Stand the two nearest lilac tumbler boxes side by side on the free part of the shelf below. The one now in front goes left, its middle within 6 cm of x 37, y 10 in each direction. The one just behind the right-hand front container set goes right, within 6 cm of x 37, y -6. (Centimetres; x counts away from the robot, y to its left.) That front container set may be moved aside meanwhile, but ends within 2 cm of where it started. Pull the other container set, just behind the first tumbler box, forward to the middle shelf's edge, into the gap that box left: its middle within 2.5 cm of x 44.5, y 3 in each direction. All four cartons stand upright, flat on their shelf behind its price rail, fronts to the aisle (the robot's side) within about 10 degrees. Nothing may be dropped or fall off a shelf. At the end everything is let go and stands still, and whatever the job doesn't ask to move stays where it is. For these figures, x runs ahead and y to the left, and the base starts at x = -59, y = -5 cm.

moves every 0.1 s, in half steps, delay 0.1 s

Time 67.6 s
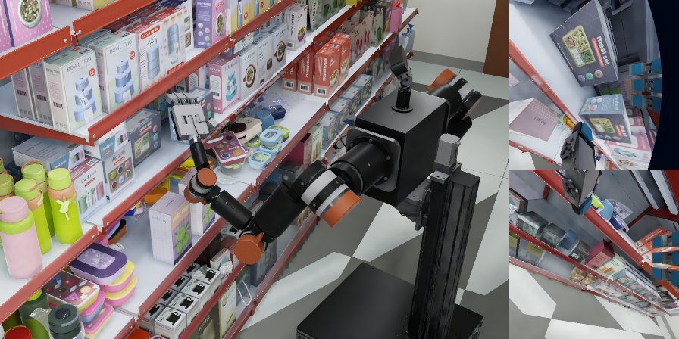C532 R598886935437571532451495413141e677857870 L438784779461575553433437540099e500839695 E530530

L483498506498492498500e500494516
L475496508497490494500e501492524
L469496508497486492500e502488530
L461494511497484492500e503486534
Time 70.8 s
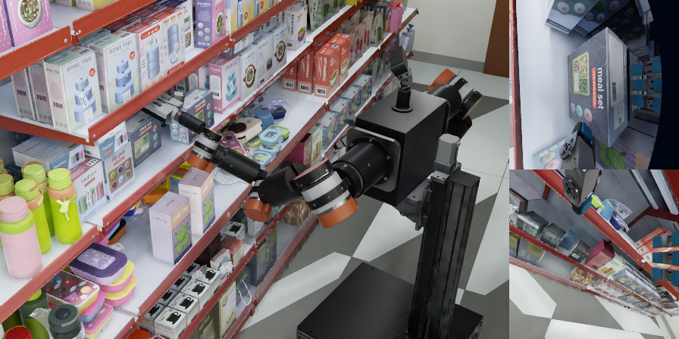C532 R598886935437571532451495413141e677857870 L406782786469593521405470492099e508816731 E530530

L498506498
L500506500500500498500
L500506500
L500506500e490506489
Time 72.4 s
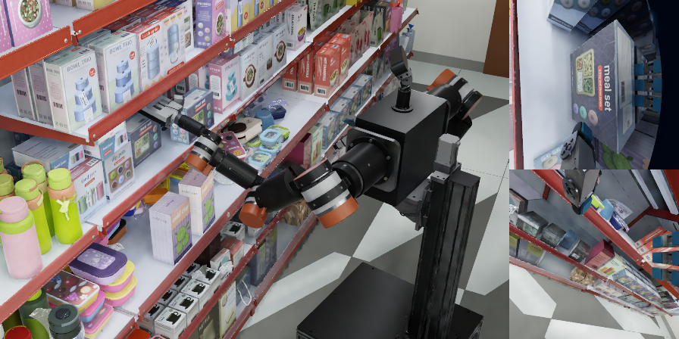C532 R598886935437571532451495413141e677857870 L406786787470593520405471492101e505819726 E530530

L500506500
L500506500
hold
hold
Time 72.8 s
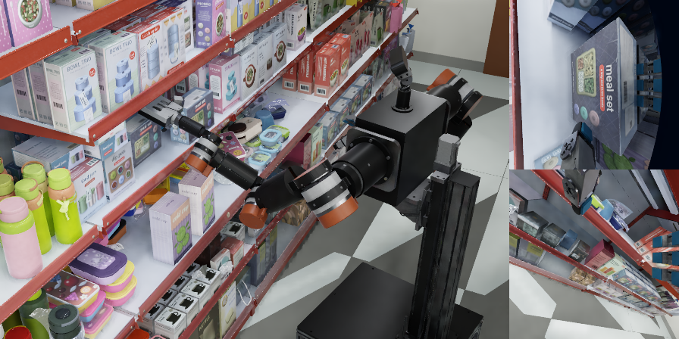C532 R598886935437571532451495413141e677857870 L406787787470593520405471493101e505820726 E530530

hold
hold
L504506499497502494492
L506512497497502490492
L502514498496500488496
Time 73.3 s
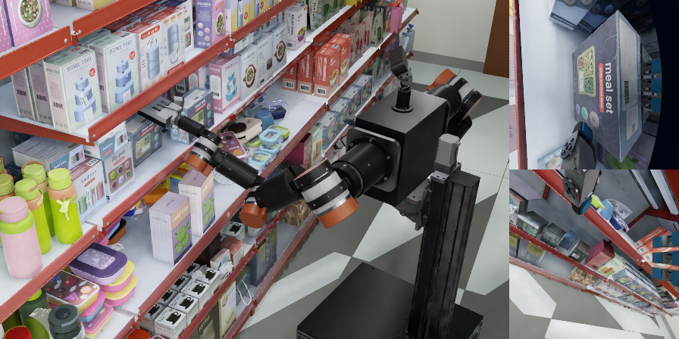C532 R598886935437571532451495413141e677857870 L406788786473594519404473494093e506819726 E530530

L500520502494500489500
L500520502492500489500
L500520500492500487500
L508520497494500489500e496496499
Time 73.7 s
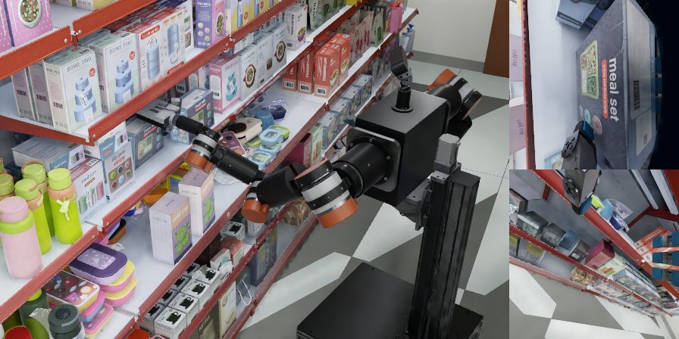C532 R598886935437571532451495413141e677857870 L406793786482597514402482495086e506816729 E530530

L513520494497500492500e497512492
L507518493
L513510492
L522504487500502498500
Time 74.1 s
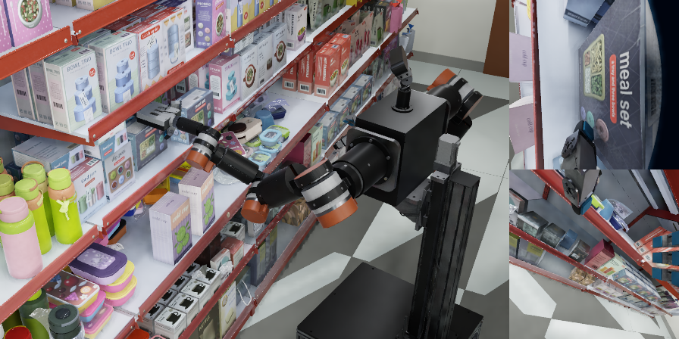C532 R598886935437571532451495413141e677857870 L409796785486598512401487495087e507816729 E530530

L520502487
L520502487
L522502487
L520502487498502498500e501514492
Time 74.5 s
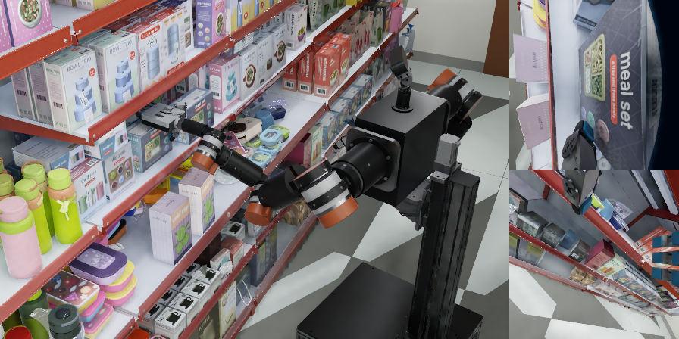C532 R598886935437571532451495413141e677857870 L414796783487598512401488496087e509819729 E530530

L520502487e499514490
L520502485
L520504487
L522502487500502500500
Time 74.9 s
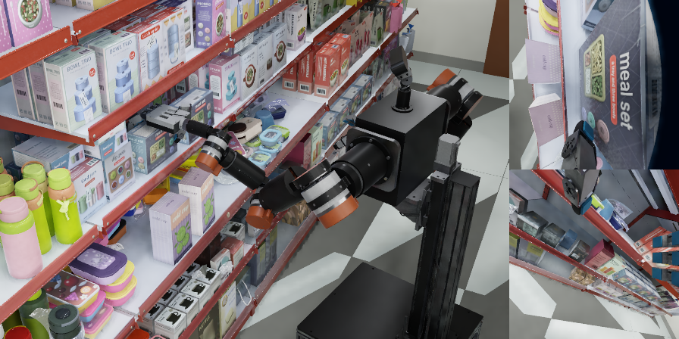C532 R598886935437571532451495413141e677857870 L418796780488599511401488497087e510822728 E530530

L522502485
L520502485500502498500
L509488491500504500511
L499472494503506504511
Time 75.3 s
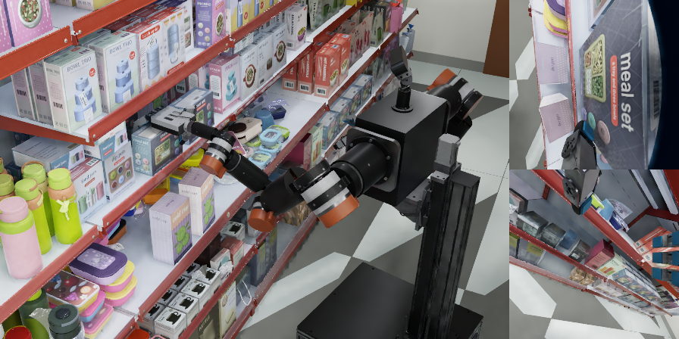C532 R598886935437571532451495413141e677857870 L423796777489599511401489499088e510823727 E530530

L502460484503514504528
L505456475503520504526
L500460472505520507531
L500470472508520511523
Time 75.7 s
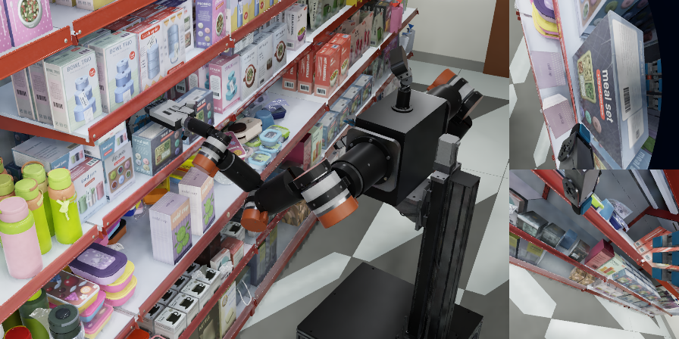C532 R598886935437571532451495413141e678857870 L424788773487598515402485511123e503821723 E530530

L497474478512518512509
L494476487514518514500
L497488494509510509500
hold
